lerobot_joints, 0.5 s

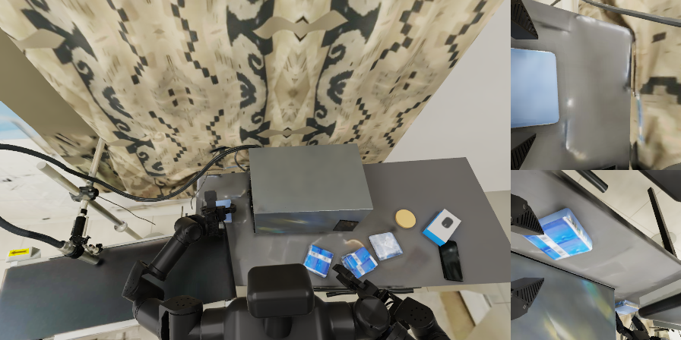R joints 101 -36 -46 -139 59 -24 -7, 170 -279 118, 65 49 -59, 47 35 81, 55. L joints -28 46 -39 -105 93 43 57, 523 203 31, 56 0 -83, 0 -100 0, 108. Camera 6 36 1298, 49 -1 -87, -7 -100 -2
{"right_j1.pos": 100.6, "right_j2.pos": -35.8, "right_j3.pos": -45.8, "right_j4.pos": -138.9, "right_j5.pos": 58.7, "right_j6.pos": -24.4, "right_j7.pos": -7.4, "right_grip.pos": 51, "left_j1.pos": -27.7, "left_j2.pos": 46.4, "left_j3.pos": -38.5, "left_j4.pos": -105.3, "left_j5.pos": 93.1, "left_j6.pos": 42.6, "left_j7.pos": 57.3, "left_grip.pos": 100}

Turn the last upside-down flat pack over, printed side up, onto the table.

{"right_j1.pos": 100.6, "right_j2.pos": -35.8, "right_j3.pos": -45.8, "right_j4.pos": -138.9, "right_j5.pos": 58.7, "right_j6.pos": -24.4, "right_j7.pos": -7.4, "right_grip.pos": 52, "left_j1.pos": -27.1, "left_j2.pos": 46.0, "left_j3.pos": -39.2, "left_j4.pos": -105.0, "left_j5.pos": 91.6, "left_j6.pos": 41.5, "left_j7.pos": 56.2, "left_grip.pos": 100}
